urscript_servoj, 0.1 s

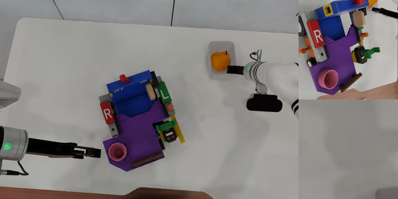R joints 54 97 -119 -30 -113 -44 7, 539 -254 54, 44 10 -89, -1 99 10, 16. L joints -15 -75 76 106 70 100 -215, 229 157 301, -2 -71 -71, -2 -71 71, 59. Camera 160 18 920, 30 1 -95, 2 -100 0
servoj([0.9442, 1.6938, -2.0791, -0.5189, -1.9747, -0.7669, 0.1195]) # right
rq_move(188) # right
servoj([-0.2694, -1.3008, 1.3201, 1.8579, 1.2217, 1.7378, -3.7591]) # left
rq_move(6) # left

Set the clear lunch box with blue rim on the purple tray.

servoj([0.9496, 1.6965, -2.0719, -0.5072, -1.9641, -0.7662, 0.1056]) # right
rq_move(211) # right
rq_move(0) # left
